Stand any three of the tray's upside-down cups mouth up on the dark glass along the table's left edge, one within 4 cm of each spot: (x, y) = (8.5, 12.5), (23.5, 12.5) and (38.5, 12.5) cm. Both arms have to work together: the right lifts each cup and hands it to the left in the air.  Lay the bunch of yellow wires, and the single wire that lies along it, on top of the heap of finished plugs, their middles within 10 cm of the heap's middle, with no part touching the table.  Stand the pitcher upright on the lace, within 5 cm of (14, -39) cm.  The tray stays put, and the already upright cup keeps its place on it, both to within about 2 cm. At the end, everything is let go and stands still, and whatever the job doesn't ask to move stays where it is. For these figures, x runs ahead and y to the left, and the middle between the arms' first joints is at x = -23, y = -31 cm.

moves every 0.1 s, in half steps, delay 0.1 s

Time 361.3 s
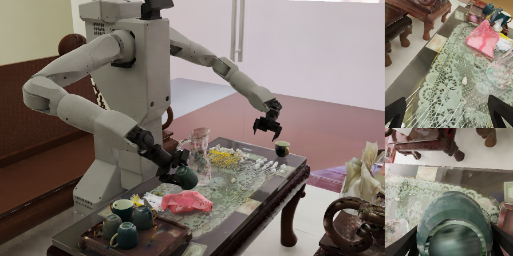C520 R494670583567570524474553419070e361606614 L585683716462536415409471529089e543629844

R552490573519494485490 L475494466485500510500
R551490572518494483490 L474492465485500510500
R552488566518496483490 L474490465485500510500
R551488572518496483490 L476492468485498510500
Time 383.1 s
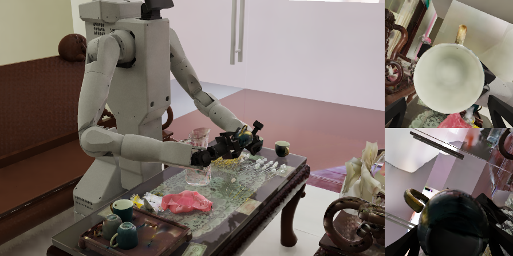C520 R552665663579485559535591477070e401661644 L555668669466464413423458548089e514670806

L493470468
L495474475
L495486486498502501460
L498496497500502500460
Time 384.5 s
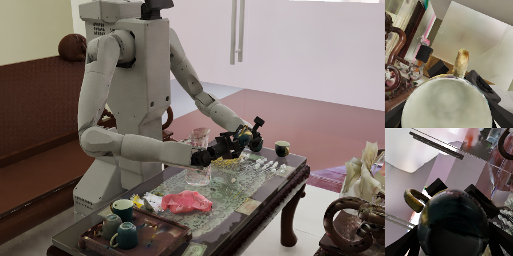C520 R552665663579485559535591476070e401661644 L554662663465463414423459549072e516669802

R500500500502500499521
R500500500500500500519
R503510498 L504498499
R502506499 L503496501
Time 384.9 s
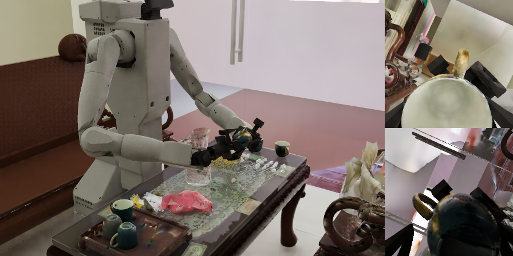C520 R551664663579484559536591478089e401661644 L553663663464464414424457549072e515669802

R500506500 L503494501
R500504500 L503494501
R491504487 L516496528500498500490
R481504472 L532498553502498499490
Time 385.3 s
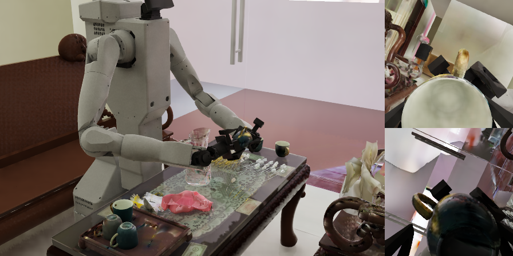C520 R552664663579484559536591477089e401661643 L553663663465464414424458549072e516669803

R481504469 L530502555
R479504466 L531514566511498495490
R477506467 L520518571514500493490
R477508467 L512514574513502491490
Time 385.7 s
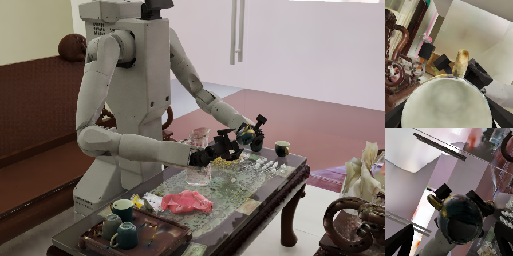C520 R549662658579483559537590477089e399659641 L558663675464468412422458547072e517667812

R476510465 L513520579519500489490
R477510463 L506522580523500487490
R476508465 L498520579521502485490e501474584
R478508464 L501524579523500487490e498472582
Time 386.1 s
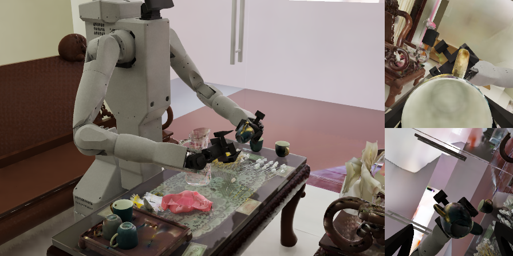C520 R545663653579483559537590477089e397657639 L559666687462480410420459543072e519663825

R476508465 L501526579524498486490
R476508465 L494524577523502487490
R484508477 L496524580523502487490
R492508488 L505522581524498486490
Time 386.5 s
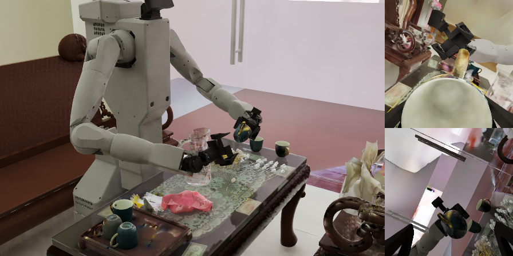C520 R542663647579483559537590477089e394656637 L558670701461497408416460537072e519656840

R496506498 L501520579524500486490
R497506499 L498524579524500486490
R497504499 L501524579524500486490
L498522579523500487490
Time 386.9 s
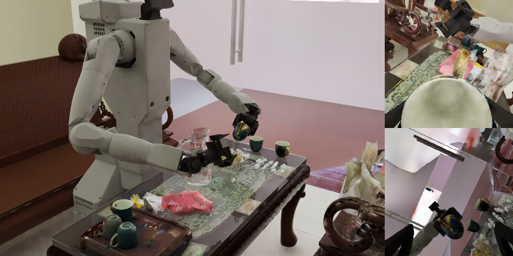C520 R541663646579484559536590477089e393655637 L558674715462514409412464531072e520647854

L499522580524502486490e495444564
L499524580524500486490e496440561
L497524577523500487490
L494526579524500489490
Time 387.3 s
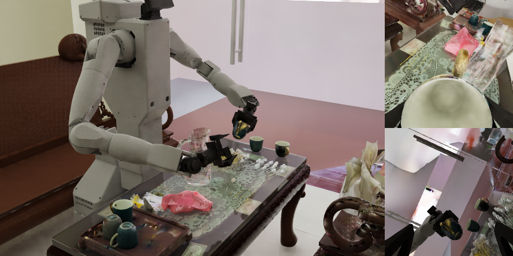C520 R541664646579484559536590477089e393655637 L559677729465531412409469525072e520635866

L498522582524500486490
Re502492492 L499520580524500486490
Re502490489 L498522582524502486490
L499524580524502486490
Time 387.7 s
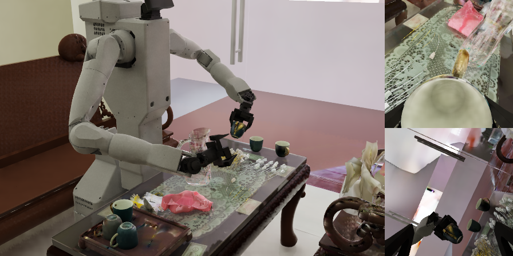C520 R541664647579484559536591478089e393655637 L558682744468547418406473521072e521620875

R503496493 L499522580524502486490
R502496496 L499522580524502486490
L497518574521500488490
L498514554516500492490
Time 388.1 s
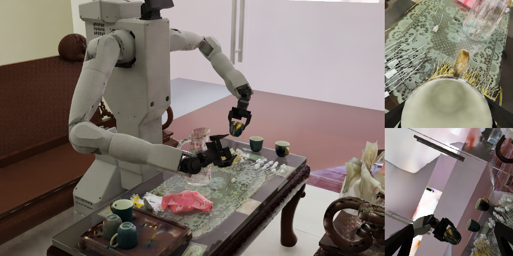C520 R541664646579484559536591477089e393654636 L558686758473561425404479518072e523602881

L499512552516502492490
L502508535511502495490
L498510543513500494490
L500510539511500495490
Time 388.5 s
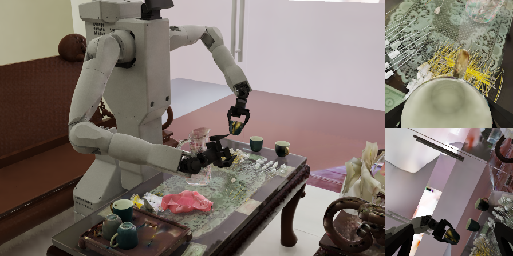C520 R541664646579484559536591477089e393654636 L558687766477568431403483516072e527588882

L499512552516502492490
L501508540513502494490
L502510549515500490490e522424483
L504512563518500488490e523414477
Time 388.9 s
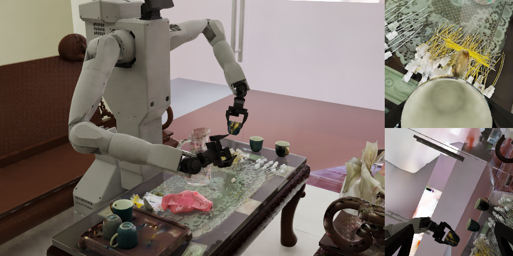C520 R541664646579484559536591477089e393654636 L557690774480574436402486515072e530577880

L499520583524502486490
L498522589527502486490
L505522574523502484490
L506522569521502485490
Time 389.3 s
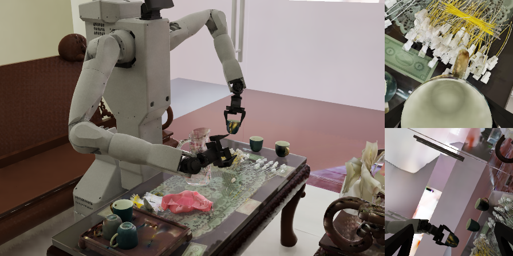C520 R541664646579484559536591477089e393654636 L557694788487584448401492513072e533563877

L502526567521502488490
L500544553516500492490
Re502492492 L500560539511500495490
Re502492492 L500558524507500495490
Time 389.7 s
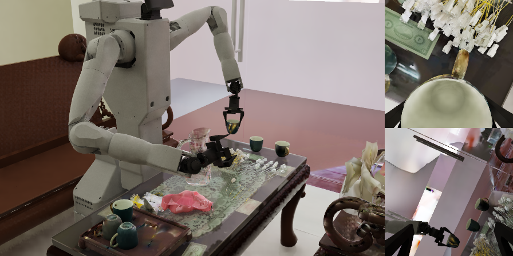C520 R541664646579484559536591477089e393654636 L557699798493590457401499514072e533560876

L495556518
R501496497 L498546508
L502538503
L503532505
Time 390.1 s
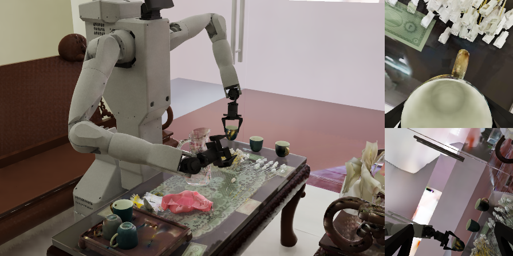C520 R541664646579484559536591477089e393653635 L556709800494591459401499514072e532570879

L500528507
L502520506
L502518506
L503516505
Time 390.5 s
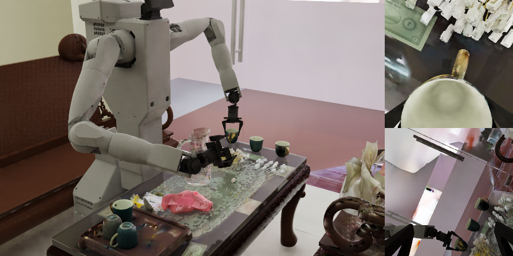C520 R541664646579484559536591477089e393653635 L557713800494591459401500513072e529577881

L503516505
L503518505
L502516506
L502510506
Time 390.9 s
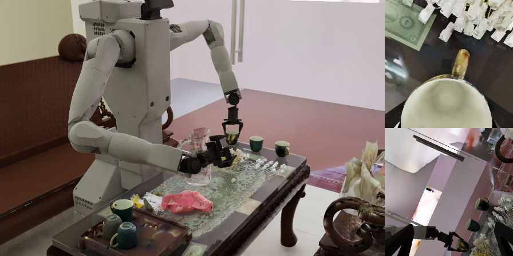C520 R541664646579484559536591477089e393653635 L557716799494591459401500513072e528581882

L502504506
L503502505
L503502505
L505502507
L503500505
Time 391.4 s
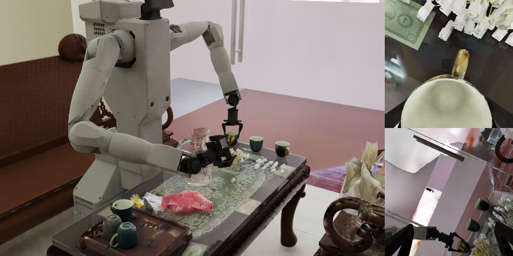C520 R541664646579484559536591477089e393653635 L557717800494591459401500513072e527582882

hold
L501500502500500500518
L501502502501500502518
L501500502501500502517
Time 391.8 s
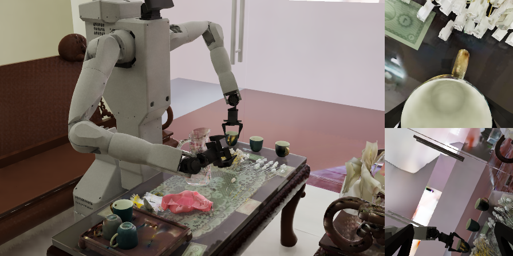C520 R541664646579484559536591477089e393653635 L557717800494591459401499513079e527582882

hold
hold
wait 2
L500478500
L500454500
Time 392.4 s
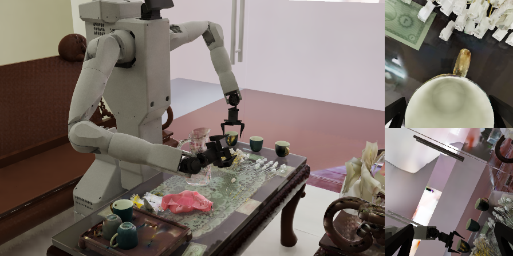C520 R541664646579484559536591477089e393653635 L557716800494591459401499513088e528581882

L504428502
L509416499
L512410497
L509410499
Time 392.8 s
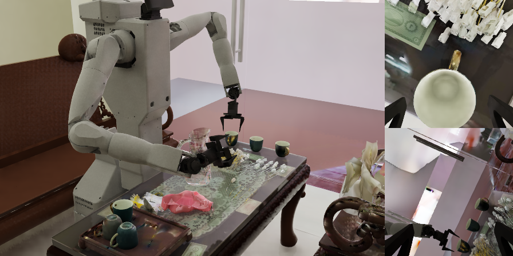C520 R541664646579484559536591477089e393653635 L556705800493591459401498512088e533565877

L507444500
L509476499
L502498496
L491504501
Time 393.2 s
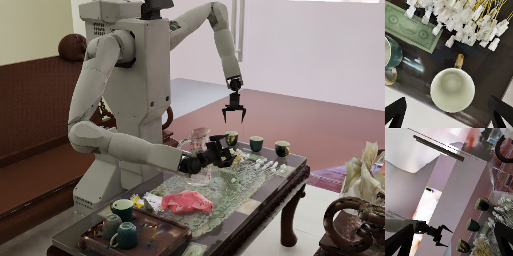C520 R541664646579484559536591477089e393653635 L559695800495591460401500514088e534552873

L494502499
hold
hold
hold
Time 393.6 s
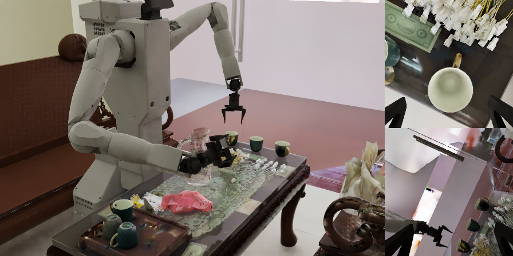C520 R541664646579484559536591477089e393653635 L558695800494591460401500513088e534553873

hold
hold
hold
hold
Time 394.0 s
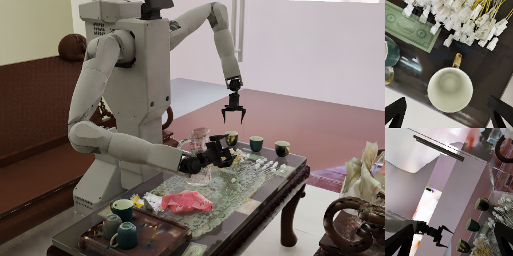C520 R541664646579484559536591477089e393653635 L558695800494591460401499513088e534553873

hold
hold
hold
hold
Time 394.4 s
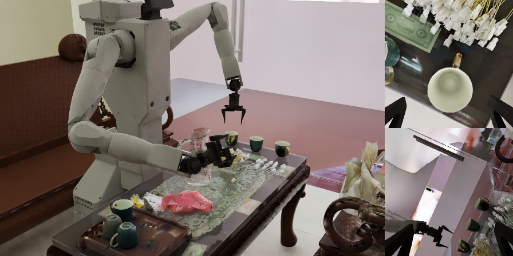C520 R541664646579484559536591477089e393653635 L558695800494591460401499513088e534553873

hold
hold
hold
hold
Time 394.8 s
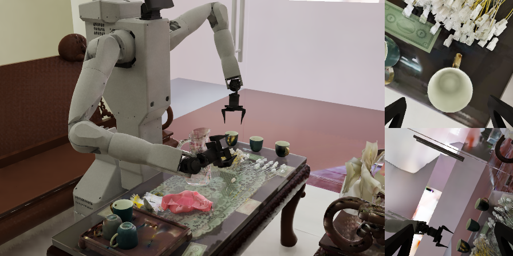C520 R541664646579484559536591477089e393653635 L558695800494591460401499513088e534553873

done
